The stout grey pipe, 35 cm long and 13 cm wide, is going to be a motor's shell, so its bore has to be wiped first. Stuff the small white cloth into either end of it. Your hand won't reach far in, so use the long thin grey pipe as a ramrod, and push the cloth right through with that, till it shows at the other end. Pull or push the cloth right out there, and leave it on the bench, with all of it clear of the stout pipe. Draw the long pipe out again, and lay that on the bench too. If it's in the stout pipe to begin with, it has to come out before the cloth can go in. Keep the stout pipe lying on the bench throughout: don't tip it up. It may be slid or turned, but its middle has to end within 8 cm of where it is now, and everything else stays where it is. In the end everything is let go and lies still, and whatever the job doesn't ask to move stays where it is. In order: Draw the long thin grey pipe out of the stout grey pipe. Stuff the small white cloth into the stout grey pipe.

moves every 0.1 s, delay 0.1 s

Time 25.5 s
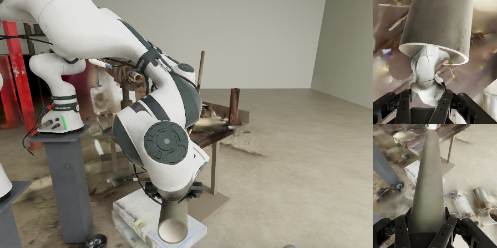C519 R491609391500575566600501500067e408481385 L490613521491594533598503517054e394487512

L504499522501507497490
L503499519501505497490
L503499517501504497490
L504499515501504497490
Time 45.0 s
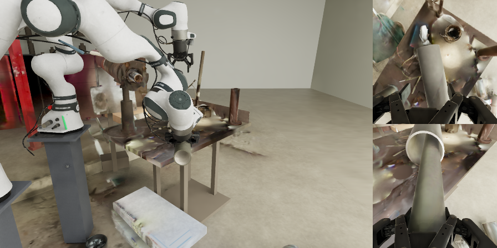C519 R495613488501573568600499499067e412485414 L490546589503599513598500481080e374457550

R486489449503498502490
R486489450503497501490
R486490450503497501490
R486489450503497501490
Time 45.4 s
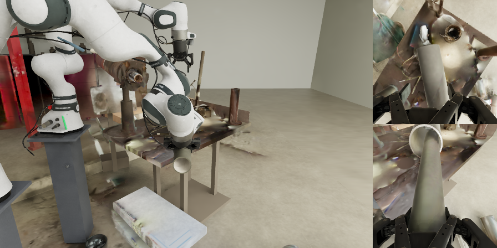C519 R495612474501573569600499499067e411483408 L490546589503599513598500481080e374457550

R486489451503497501490
R486489451503497501490
R486489451503497501490
R486489452504497501490
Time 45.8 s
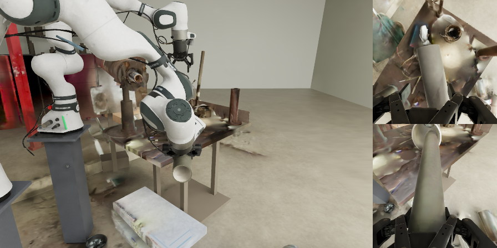C519 R495613461501573569600499499067e410481403 L490546589503599513598500481080e374457550

R485489451504497501490
R484489451504497501490
R483488453504497502490
R468487466504497502490
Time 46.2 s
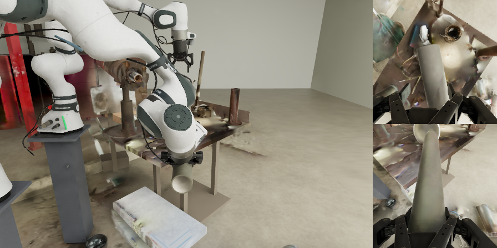C519 R496613443502573568600499499067e409480397 L490546589503599513598500481080e374457550

R453486478505496501490
R446485490505495501490
R437484503505495501490
R435483511505496501490
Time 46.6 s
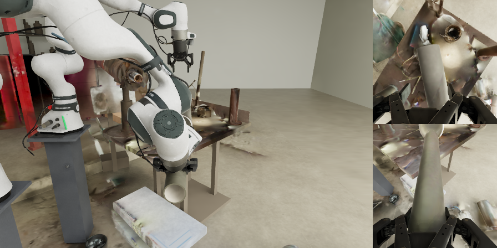C519 R489614433501573568600500499067e407478393 L490546589503599513598500481080e374457550

R435482515505497501490
R437482521505498500490
R440483524504499499490
R444483526504499499490
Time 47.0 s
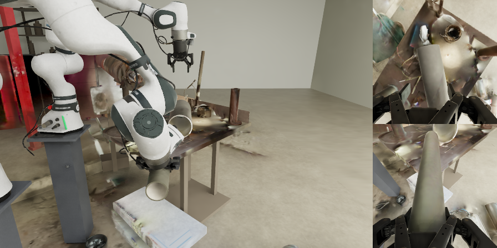C519 R474613437498572569600502502067e402472394 L490546589503599513598500481080e374457550

R452484533503499499490
R460484539503499499490
R467485543503499498490
R476485547503499498490
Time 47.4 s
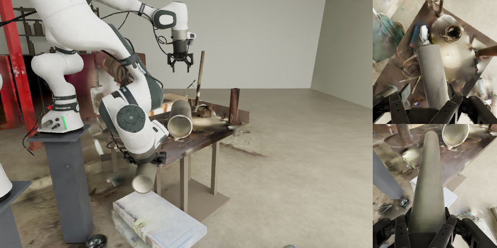C519 R463612446497572569600502502067e397468397 L490546589503599513598500481080e374457550

R482486549503499498490
R486487548503499499490
R489487549503499499490
R491488549
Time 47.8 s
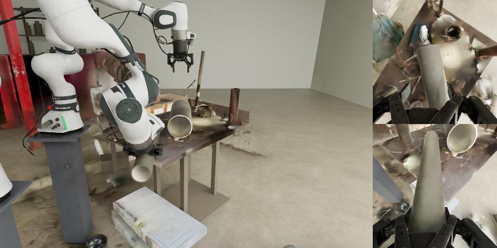C519 R459611461498572569600500503067e396466402 L490546589503599513598500481080e374457550

R493489549
R496490550503501501490
R498491551503501501490
R499493552503501501490
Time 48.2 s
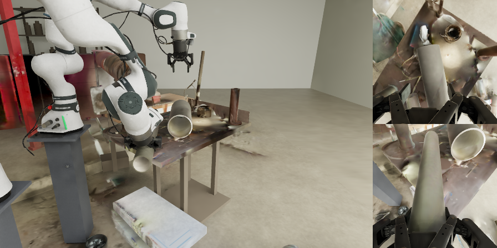C519 R457610474497572569600499504067e396467407 L490546589503599513598500481080e374457550

R500495553503502501490
R500496552503502501490
R500497549503501502490
R501497538503501502490
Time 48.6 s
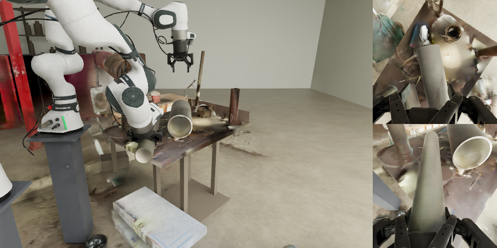C519 R456609489498573569600499504067e397468412 L490546589503599513598500481080e374457550

R502499532503501501490
R503501526503502501490
R503503524503502501490
R503503522503502501490
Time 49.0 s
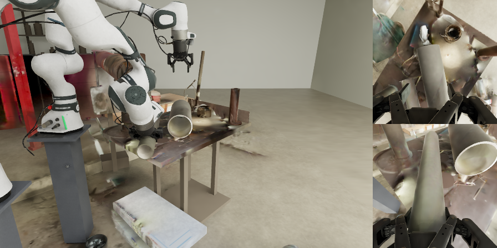C519 R456610497497573569600499504067e398470416 L490546589503599513598500481080e374457550

R502502520503501501490
R501502517503501501490
R501503513
R501504511
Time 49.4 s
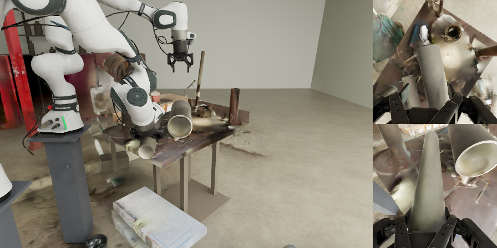C519 R456612501498573569600500504067e401473417 L490546589503599513598500481080e374457550

R501505509
R501504509
R501502508
R500499508
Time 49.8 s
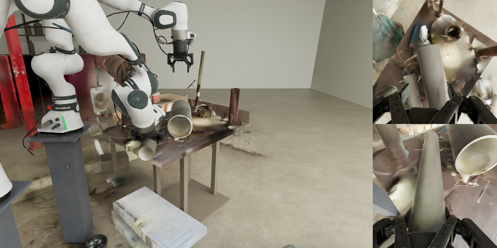C519 R456615502498573569600501503067e402475418 L490546589503599513598500481080e374457550

R500497507
R499497506
R499497506
R499497506
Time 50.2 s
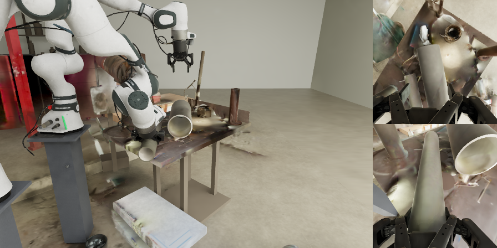C519 R457615502498572569600501502067e403475418 L490546589503599513598500481080e374457550

R499497506
R499497505
R499497503
R499498502 L500500500500500500505
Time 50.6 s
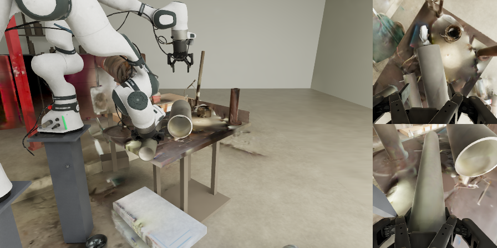C519 R457615504498572570600500503067e403475419 L490546589503599513598500481080e374457550

R499498501
hold
hold
hold
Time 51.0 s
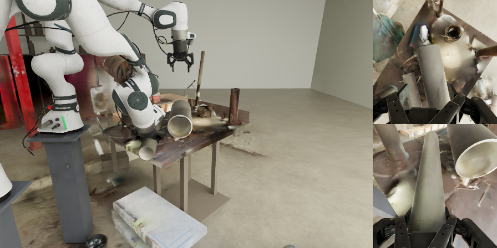C519 R456614504498571570600500503067e403475419 L490546589503599513598500481085e374457550

hold
R500500498
R501500498
R501500498
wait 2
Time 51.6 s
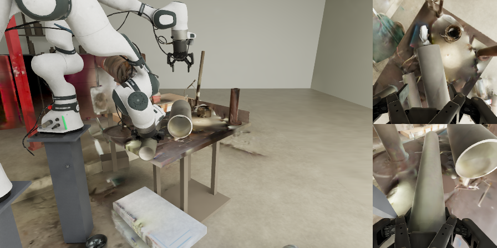C519 R456614504498571571600500503067e403475418 L490546589503599513598500481085e374457550

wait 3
R499502500
R499504500
R499506500
R499508500
R500508500
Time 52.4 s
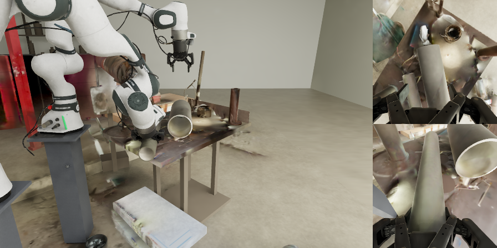C519 R456615504498571571600500503067e403475418 L490546589503599513598500481085e374457550

R501506500
R502503500500501500522
R502501501500501500522
R502489493500501500522
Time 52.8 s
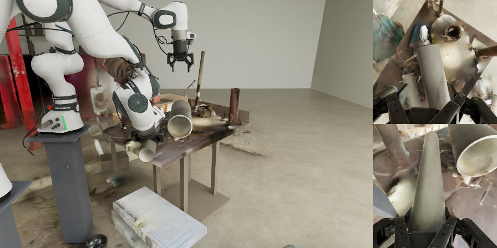C519 R456615504497570571600500504070e403476418 L490546589503599513598500481085e374457550

R501483481498500500515
R495482462495501501506
R489482449493501502500
R484483434492500503500
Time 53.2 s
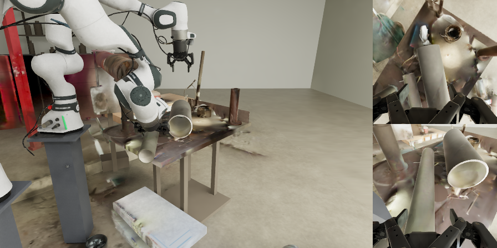C519 R461603504499566575600497503089e399471416 L490546589503599513598500481085e374457550

R482484424491500504500
R482485418491500504500
R482486416492501504500
R482491425492501504500
